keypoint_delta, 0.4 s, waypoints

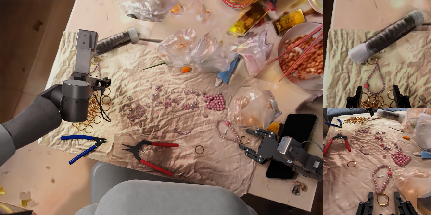R 233 1261 140, -80 44 41, 46 0 89, 39. L -186 1232 304, 5 91 41, 99 1 -14, 60. Camera 1277, 0 98 18, 100 0 0

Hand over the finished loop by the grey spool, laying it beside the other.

R500500500500501499500501499 L498502502499500506489500497
